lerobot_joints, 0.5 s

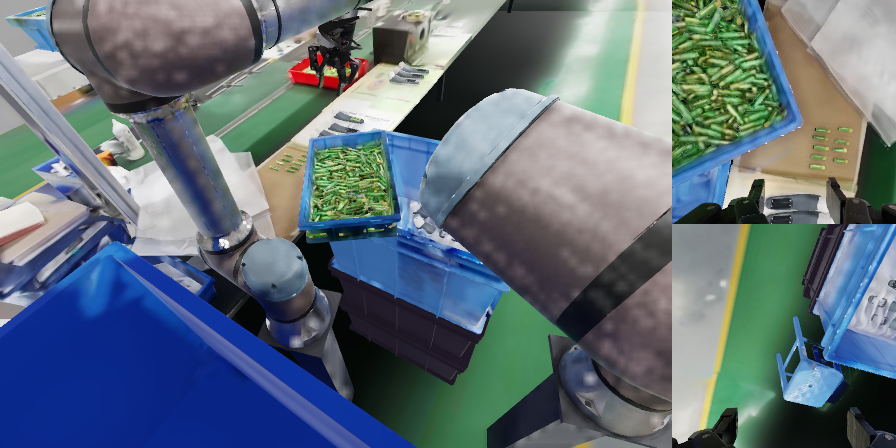R joints 46 -126 111 -94 -71 -41, 373 -361 405, 45 2 -89, -1 100 2, 88. L joints 70 -88 90 -87 -72 -13, 530 344 307, 3 31 -95, 12 94 31, 52. Camera -269 31 670, 62 30 -73, 29 -95 -14
{"right_j1.pos": 45.9, "right_j2.pos": -125.6, "right_j3.pos": 110.6, "right_j4.pos": -93.6, "right_j5.pos": -71.0, "right_j6.pos": -41.0, "right_grip.pos": 100, "left_j1.pos": 70.2, "left_j2.pos": -87.5, "left_j3.pos": 90.3, "left_j4.pos": -87.3, "left_j5.pos": -72.3, "left_j6.pos": -12.9, "left_grip.pos": 60}

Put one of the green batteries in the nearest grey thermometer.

{"right_j1.pos": 45.9, "right_j2.pos": -125.6, "right_j3.pos": 110.6, "right_j4.pos": -93.6, "right_j5.pos": -71.0, "right_j6.pos": -41.0, "right_grip.pos": 100, "left_j1.pos": 89.2, "left_j2.pos": -61.9, "left_j3.pos": 77.6, "left_j4.pos": -82.7, "left_j5.pos": -74.0, "left_j6.pos": 8.1, "left_grip.pos": 61}
